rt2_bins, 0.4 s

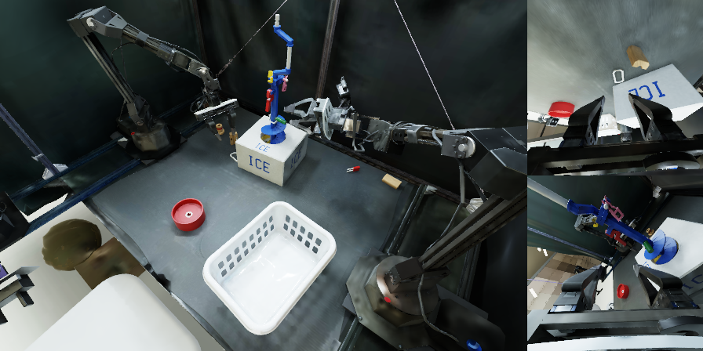R 167 -44 257, -16 98 -12, 49 -3 -87, 60. L 140 198 92, -9 -40 -91, 95 -32 5, 46. Camera -345 -354 654, 54 42 -73, 62 -79 0

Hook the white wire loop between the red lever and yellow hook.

0 128 128 128 128 128 128 0 131 120 112 134 134 141 62
